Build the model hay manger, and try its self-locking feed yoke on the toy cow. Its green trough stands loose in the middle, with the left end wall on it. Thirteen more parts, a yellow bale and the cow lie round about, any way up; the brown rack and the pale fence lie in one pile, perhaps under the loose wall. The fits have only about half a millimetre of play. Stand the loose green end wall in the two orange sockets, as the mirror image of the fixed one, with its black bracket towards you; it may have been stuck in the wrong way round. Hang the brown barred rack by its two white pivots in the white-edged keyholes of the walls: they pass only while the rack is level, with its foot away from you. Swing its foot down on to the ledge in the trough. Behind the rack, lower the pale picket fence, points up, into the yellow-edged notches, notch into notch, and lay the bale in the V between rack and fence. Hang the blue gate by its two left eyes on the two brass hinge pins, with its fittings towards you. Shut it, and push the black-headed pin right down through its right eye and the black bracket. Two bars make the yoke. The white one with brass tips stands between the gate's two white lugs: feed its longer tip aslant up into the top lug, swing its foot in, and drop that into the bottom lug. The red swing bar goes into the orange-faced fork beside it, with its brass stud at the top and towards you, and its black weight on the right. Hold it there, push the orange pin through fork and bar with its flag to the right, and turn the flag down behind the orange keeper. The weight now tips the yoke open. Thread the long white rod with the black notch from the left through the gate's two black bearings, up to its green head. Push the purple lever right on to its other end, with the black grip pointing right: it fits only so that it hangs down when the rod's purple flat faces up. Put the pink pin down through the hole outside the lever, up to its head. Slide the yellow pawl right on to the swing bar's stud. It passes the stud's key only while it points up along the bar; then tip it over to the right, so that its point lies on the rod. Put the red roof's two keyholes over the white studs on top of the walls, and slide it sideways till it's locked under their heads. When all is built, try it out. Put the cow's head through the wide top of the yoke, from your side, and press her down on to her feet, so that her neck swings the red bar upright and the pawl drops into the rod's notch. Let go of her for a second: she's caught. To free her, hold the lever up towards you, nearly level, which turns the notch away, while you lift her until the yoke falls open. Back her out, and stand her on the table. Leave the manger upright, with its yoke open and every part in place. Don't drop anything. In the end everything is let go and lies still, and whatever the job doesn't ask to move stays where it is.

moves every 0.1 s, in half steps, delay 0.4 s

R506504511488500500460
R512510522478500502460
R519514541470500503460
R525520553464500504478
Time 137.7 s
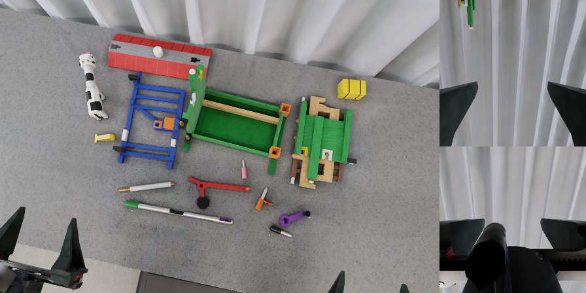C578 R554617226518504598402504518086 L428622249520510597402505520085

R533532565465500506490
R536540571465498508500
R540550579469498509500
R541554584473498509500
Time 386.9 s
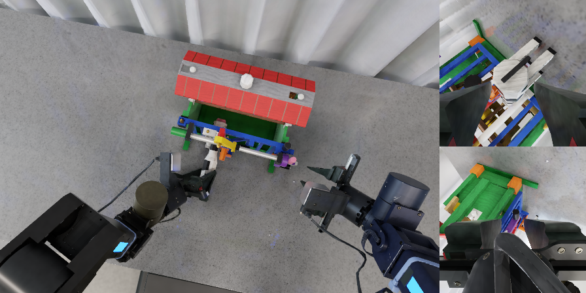C578 R542663271443562553475548416034 L490683273568549555433572518051

R493506493
R493506493
R495504495
R497502496
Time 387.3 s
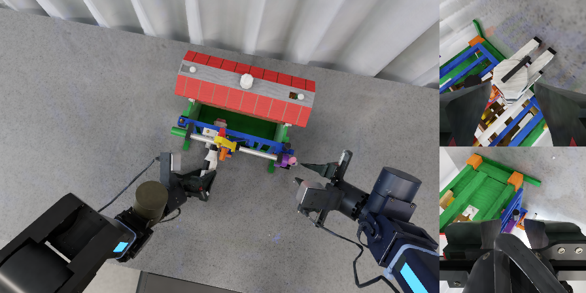C578 R541663272440560553477550417034 L490683273568549555433572518051

hold
hold
hold
hold
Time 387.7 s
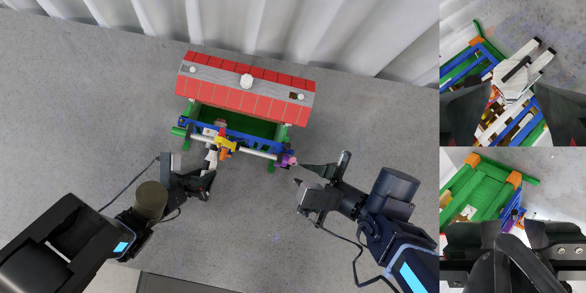C578 R540664271439560552477549416034 L490683273568549555433572518051

hold
R491508508
R484514513
R486512514
R492508513
R496510513
R496510513
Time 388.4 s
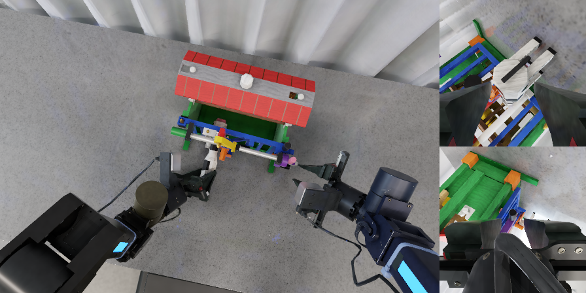C578 R538666271438560551478549416034 L490683273568549555433572518051

R496510513
R498508511
R500508510
R500508510
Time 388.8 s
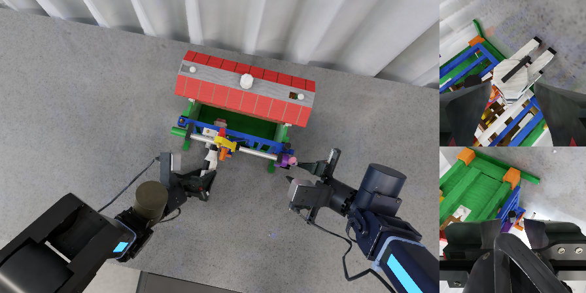C578 R536667273438560551478549416034 L490683273568549555433572518051

R499506508
R503502506
R505500505
R505500503
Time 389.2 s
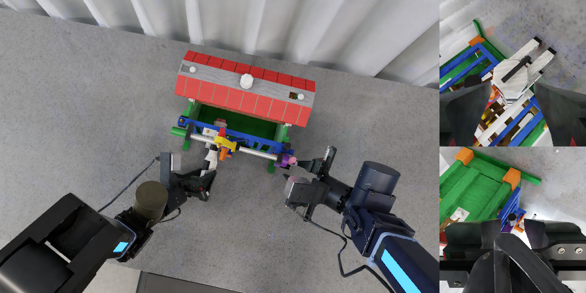C578 R535669274438560551478549416034 L490683273568549555433572518051

R505502503
R505502503
R503500504
R502500502
hold
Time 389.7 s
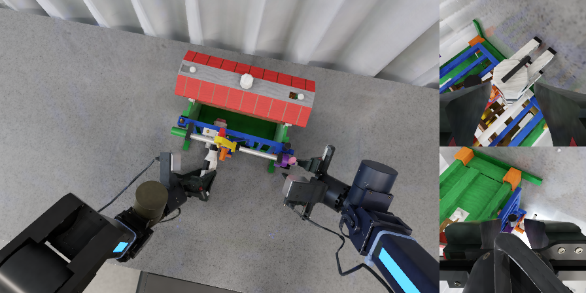C578 R535669275438560551478549416034 L490683273568549555433572518051

hold
hold
R500500500500500500465 L500500500500500500460
R500500500500500500465 L500500500500500500460
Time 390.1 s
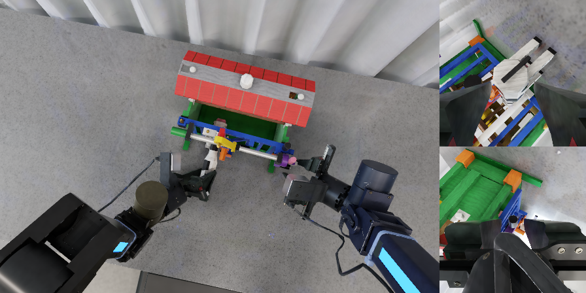C578 R535669275439560552477549416034 L490683273568549555433572518051

R500500500500500500480 L500500500500500500462
R500500500500500500488 L500502500500500500469
R500500500500500500488 L498502500500500500469
R500500500500500500488 L500500500500500500469
R496500490 L500500500
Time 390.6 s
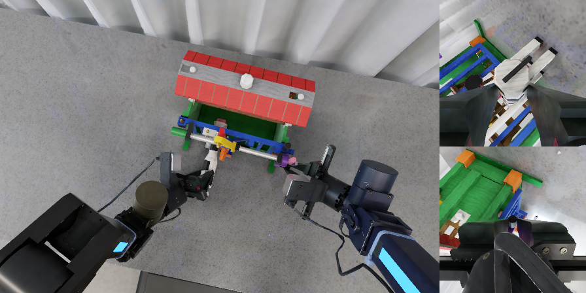C578 R535669275439560552477549416013 L491683273568548555434573518032

R495498483
R494496477
R494494477
R494492477
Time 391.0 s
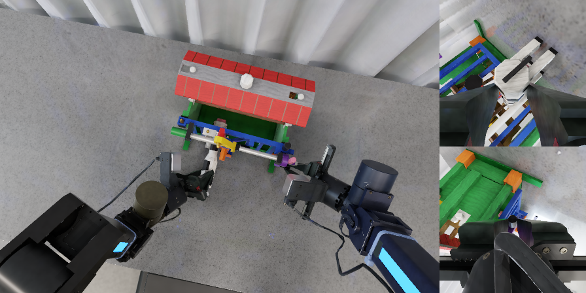C578 R535669275439560552477549416013 L491683273568548555434573518032

R494490479
R494488479
R492486479
R493484481
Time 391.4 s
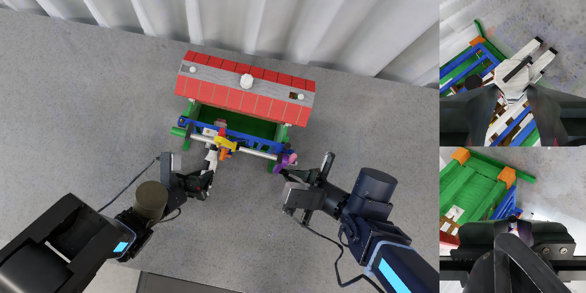C578 R534668270439560552477549416013 L491683273568548555434573518032

R493482483
R493478483
R493478485
R494476487
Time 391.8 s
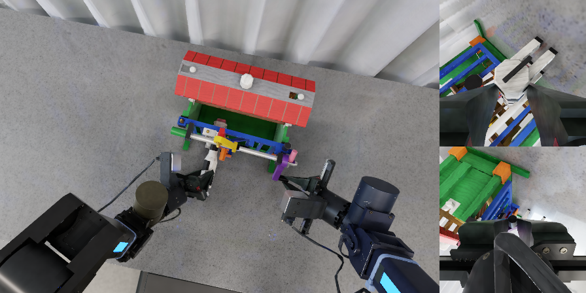C578 R533666266440560552477549416013 L491683273568548555434573518032

R494474489
R494472491
R495472493
R495480495
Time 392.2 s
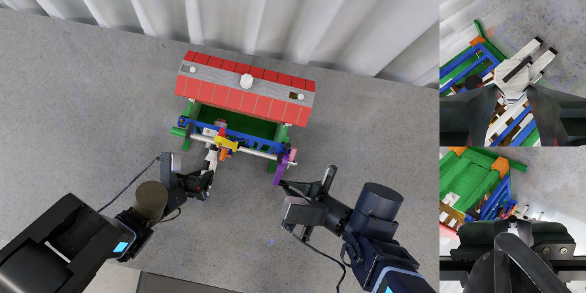C578 R533662264440561552477549416013 L491683273568548555434573518032

R493488497
R494492499 L500490500
R494494501 L500480500
R496494501 L500470500
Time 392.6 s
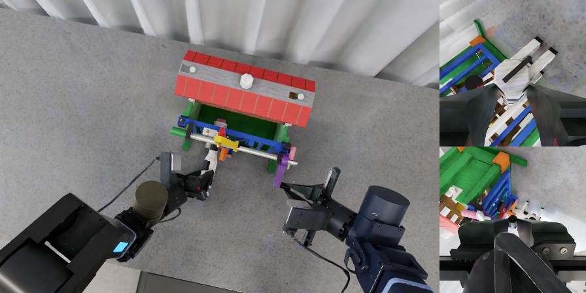C578 R532659262440561552477549416013 L491683273568548555434573518032

R496494501 L501462504
R494494501 L503458506
R496494501 L505458505
R496494501 L505458505
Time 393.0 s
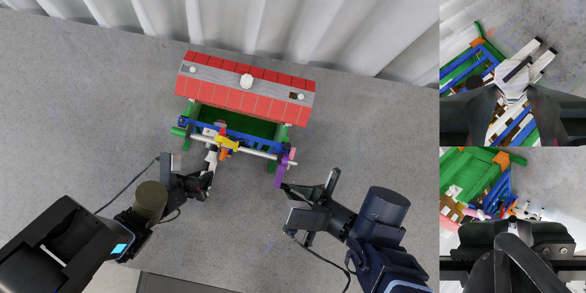C578 R532659262440561552477548416013 L490681272568550554433572517032

R496494501 L505458505
R496496501 L507460505
R496496499 L507462503
R496496499 L511464502
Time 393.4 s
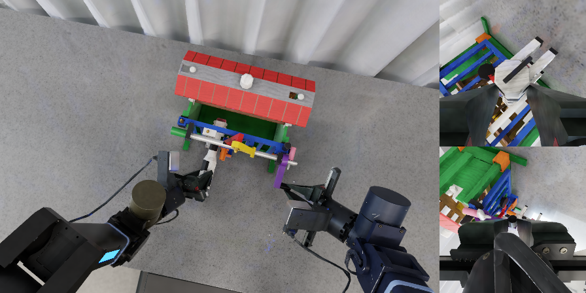C578 R532659262440561552476548416013 L490676273567550554433572517032

R496498499 L511468502
R496498499 L512472502
R496498499 L509476505
R496498499 L509476505
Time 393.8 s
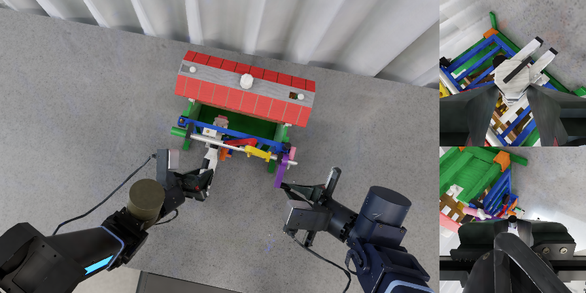C578 R532658262440561552476549416013 L491671272568550554433572517032

R496498501 L509474507
R496498501 L513470506503500495490
R496498501 L511470506503500495490
R496498501 L509476507505498495490
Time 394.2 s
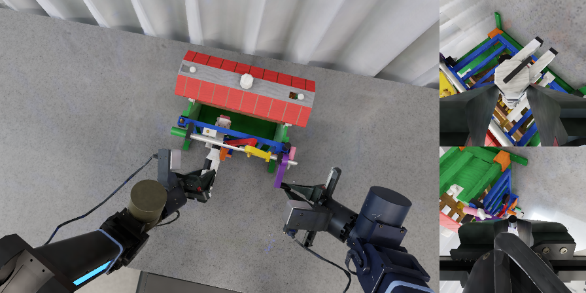C578 R532658262440561552476549416013 L492669272567551554432571517032

R496498501 L508480509505498495490
R496498501 L508482509505498495490
R496498501 L506482509505500495490
L506480509505500495490
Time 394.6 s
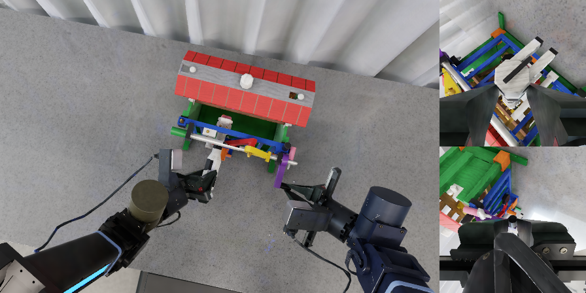C578 R532658262440561552476549416013 L493667271567551553432571517032

L506482509505500495490
L506484509505498495490
L503488506
L502492502
hold
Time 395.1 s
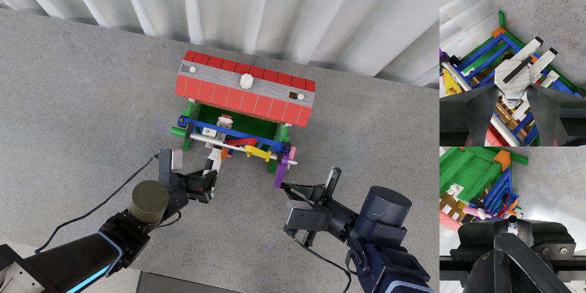C578 R532658262440561552477549416013 L493667272567550554432572517032

hold
hold
hold
hold
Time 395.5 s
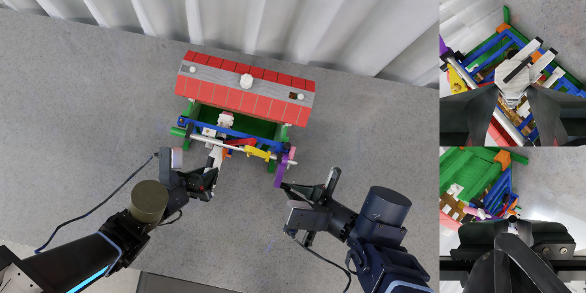C578 R532658262439560552477549416013 L493665272568548555434573518032

hold
R498508502 L495502483
R497516507 L490502463
R500522510 L487502449
R504522512 L485500446
R508520513 L483498446500500500490
R509520515 L483498446
R509520517 L486504454498506502490
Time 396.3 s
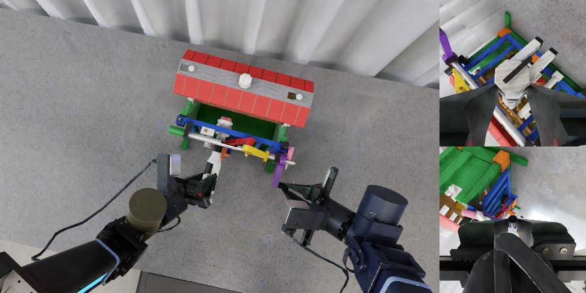C578 R531660263438560551477548416013 L492665266568549555433572518032

R511518518 L491508461499514504490
R512516520 L496512474499524506490
R512516522 L501514484499534508490
R514514522 L502516489499538508490
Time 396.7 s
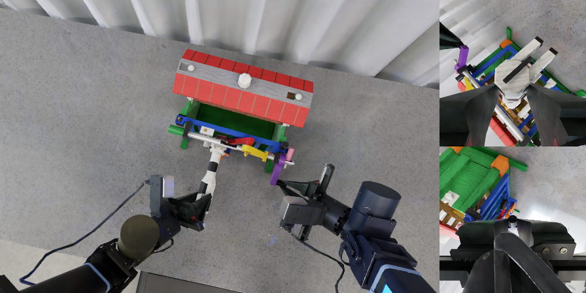C578 R531664265438560551477548416013 L489665256568549554433572519032

R514512524 L502514488499540506490
R515510526 L500514486498540502490
R515508526 L497516482498540500490
R516506526 L495526485500540498490
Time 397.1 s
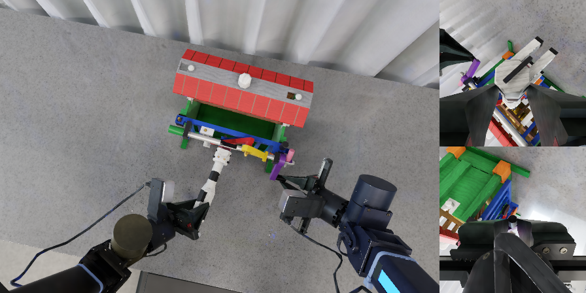C578 R532667268438560551477548415013 L489667254574552542435570529032

R516504526 L495534485499538494490
R515502516 L498542486499526494490
R513502508 L500542486499516496490
R511502504 L502534489500510498490
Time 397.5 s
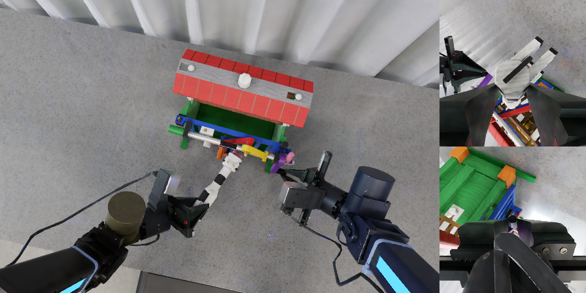C578 R533669273438560551478549415013 L489669254582551525443570543032

R511502504 L501518492500506498490
R511502502 L500514490499506496490
R511502502 L500518490499506496490
R511502502 L498520488
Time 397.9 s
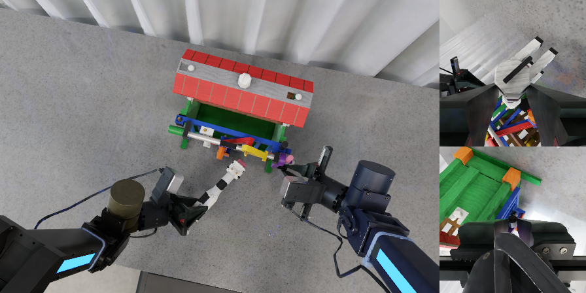C578 R533669274438559551478549416013 L488677253585550516449571548032

R511502502 L500516490
R511502502 L500516490
R511502502 L500516488
R509502503 L498516488
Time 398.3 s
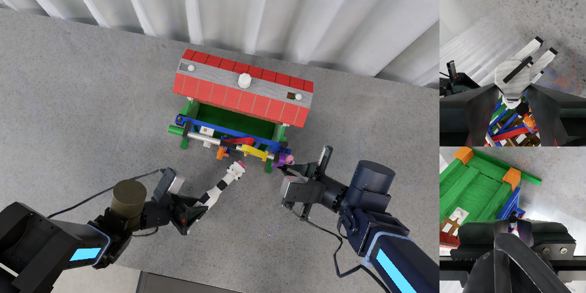C578 R533669274438559551478549416013 L488680253585549516449571548032

R509502503 L500510488
R507502503 L500506490
R504502501 L500502490
R504502501 L498504488
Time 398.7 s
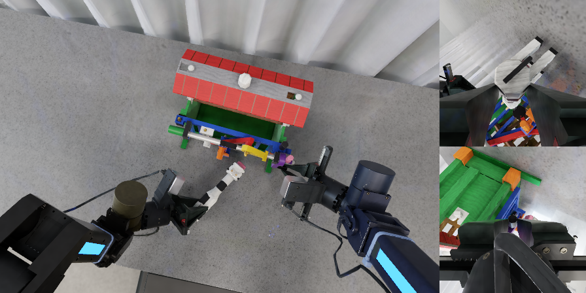C578 R533669274438560551478548415013 L488682253586549516450571549032

R504502501 L498504488
R504502501 L498502488
R504502501 L498502490
L499504492
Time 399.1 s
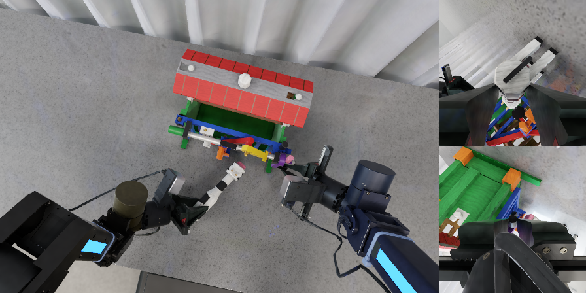C578 R533669274438560551477548415013 L488682253586549517450571549032

L499504494
L499502496
hold
hold
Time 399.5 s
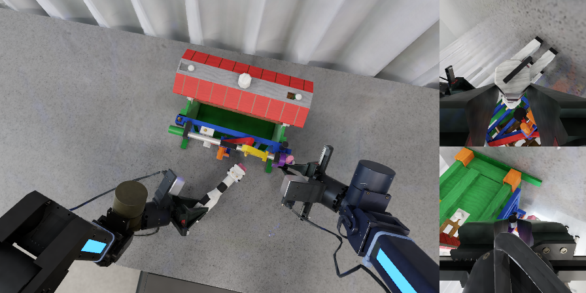C578 R534669275438560551477549416013 L488683252586548515451572549032

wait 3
R500502498500500498525 L500500500498500500525
R500502498500500498525 L500500500500500500525
R500502498498500500519 L500500500500500502521
R499506496 L497504505
R499506496 L496504503
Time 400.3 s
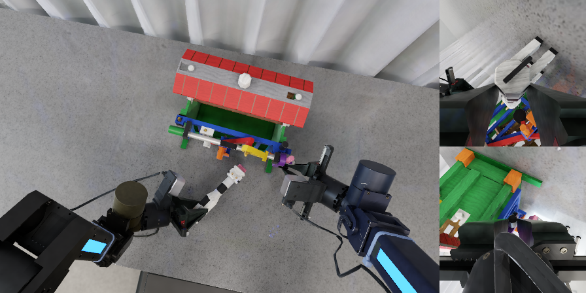C578 R534669275439560551477549416018 L488683251586548514451572549034

R499506494 L496504503
R499504496 L498502502
R500504498
hold
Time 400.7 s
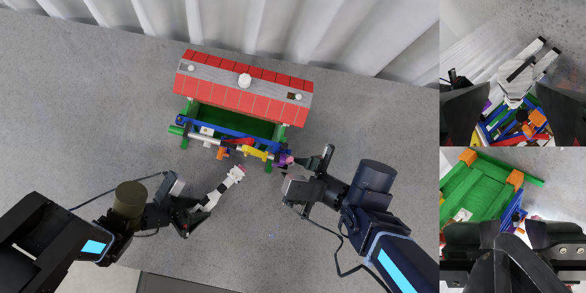C578 R534668275439560552477549416037 L488682251587548513452572550055

hold
hold
hold
R516482485500502498500 L484480515500498500500
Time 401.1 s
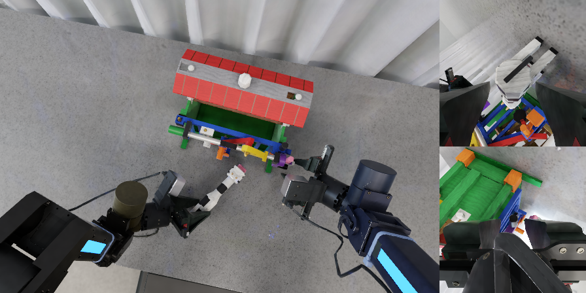C578 R534669275439560551477548416037 L488683251586549514451572549055

R533462470499504496500 L467460532498496502500
R552440457494520491500 L444440542499484508500
R558432448489532486500 L432432540500474514500
R559436439485544482500 L419434528499466518500
R560442435485552482500 L410442521497462521500
R561448431485556484500 L401450513498458523500
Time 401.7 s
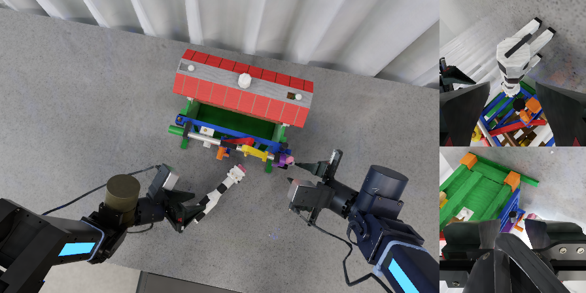C578 R540663270443562553475548416037 L483675257584550519447570548055

R563448431487558484500 L398454507498456523500
R563448431491560485500 L393458504496454523500
R563446431493562485500 L391460504496454523500
R561446431496560488500 L391462504494452523500
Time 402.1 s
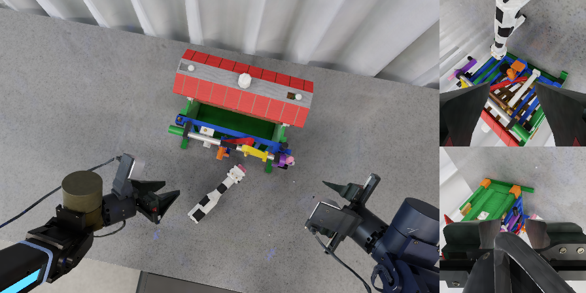C578 R551650258468572561457546423037 L466661262571559539430562535055

R559448431500558488500 L393460506494452523500
R548456437502552489500 L394452508493454521500
R541460442503546491500 L396444507495454521500
R527476465503528495500 L400442497495456519500
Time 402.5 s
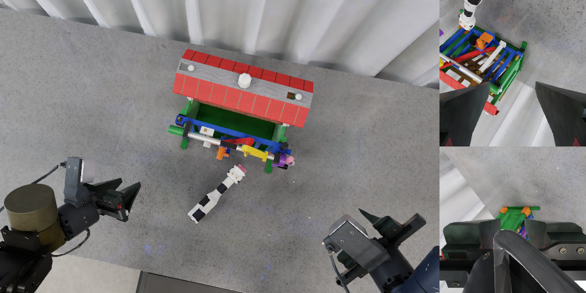C578 R562640244499577564436549440037 L446652263547567557414549513055

R512490488502514500500 L403442490495458519500
R504496499 L416448484497464517500
R504492501 L430456479496470515500
R505490503 L459474485497480507500
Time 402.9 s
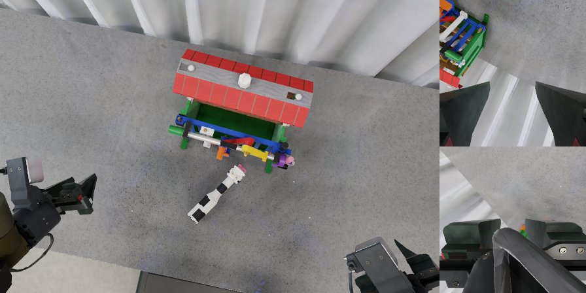C578 R569633234521576562426554459037 L427641265520573565408537487055

R505490503506502497500 L483488495498490502500
R503492504 L496494501
R503494504 L496492503
L499492504
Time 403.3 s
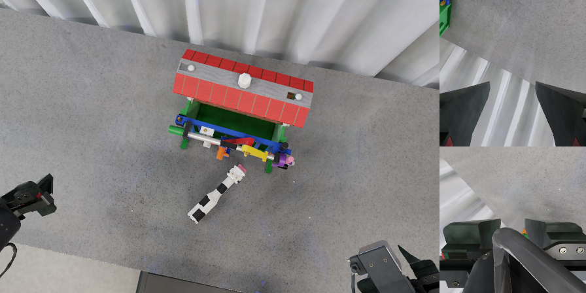C578 R569633233521577561425553459037 L414633261500575566409527469055

L499492504
L499494504
hold
hold
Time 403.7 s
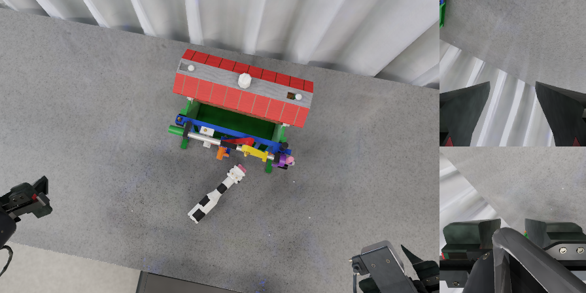C578 R570632234522575562426554461037 L414633261500576565409527468055

hold
hold
hold
hold
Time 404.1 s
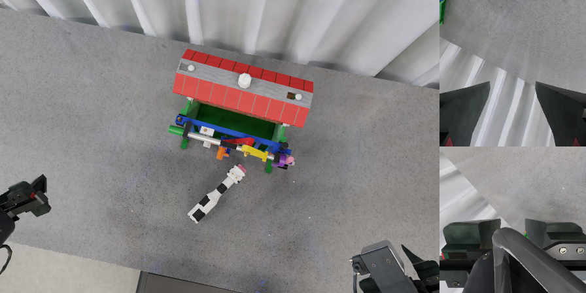C578 R570632234522575562426554461037 L414633261499576566409527468055

hold
hold
hold
hold
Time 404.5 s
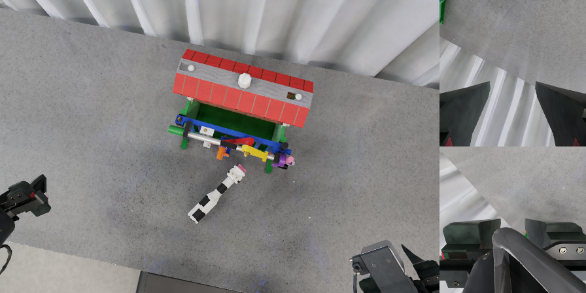C578 R570632234522575562426554461037 L414633261499576566409527468055

hold
hold
hold
hold
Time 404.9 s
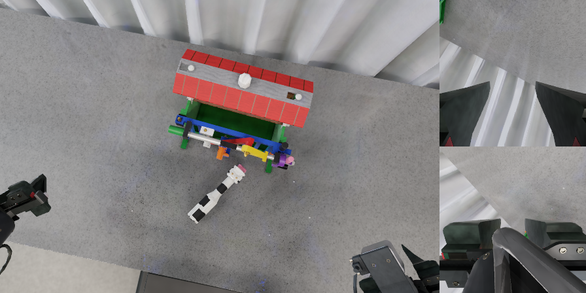C578 R570632234522575562426554461037 L414632261499575566409527468055

done
